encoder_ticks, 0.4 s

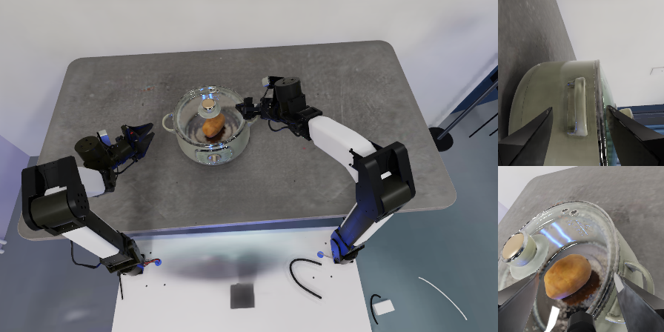R joints 25 92 65 -2 -22 25, 408 -45 184, 56 66 -49, 40 -74 -54, 63. L joints 16 94 28 53 56 -70, 380 256 124, 75 -65 -16, 3 -20 98, 45. Camera -148 -31 867, 46 -1 -89, -5 -100 -1
2334,3099,2788,2026,1802,2334,63,2229,3123,2364,2647,2684,1251,45

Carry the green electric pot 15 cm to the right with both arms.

2195,3069,2548,2379,1636,2675,44,2229,3123,2364,2647,2684,1251,44
